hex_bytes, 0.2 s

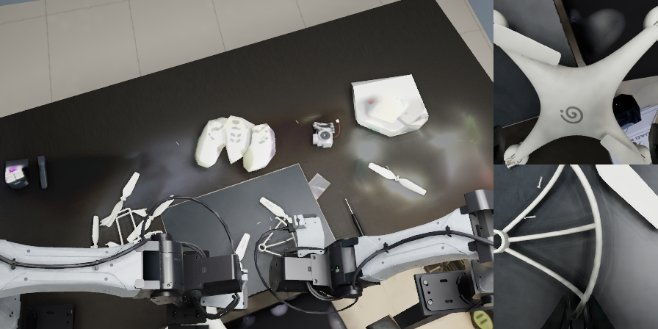R 91 985 252, -26 89 37, 96 20 20, 11. L -96 908 164, 10 100 2, 2 1 -100, 97. Camera 1010, -1 90 43, 100 1 0

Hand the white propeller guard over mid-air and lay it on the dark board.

8047FE803800800800F327FD80B8018098157FB016
